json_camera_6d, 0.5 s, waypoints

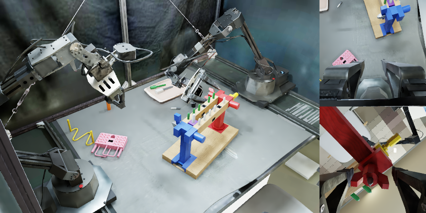R 209 -46 1057, 75 43 -51, 52 -85 6, 56. L -117 -13 768, 38 56 74, 54 51 -67, 29. Camera 755, 0 -80 -60
{"right": {"position": [0.209, -0.046, 1.057], "rotation": [0.408, 0.309, 0.859, 0.522, -0.851, 0.058], "gripper": 0.056}, "left": {"position": [-0.117, -0.013, 0.768], "rotation": [0.752, -0.651, 0.105, 0.539, 0.515, -0.667], "gripper": 0.029}}

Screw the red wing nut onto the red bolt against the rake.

{"right": {"position": [0.208, -0.044, 1.057], "rotation": [-0.279, 0.904, 0.325, 0.607, -0.096, 0.789], "gripper": 0.056}, "left": {"position": [-0.117, -0.012, 0.768], "rotation": [0.752, -0.651, 0.106, 0.539, 0.515, -0.667], "gripper": 0.029}}
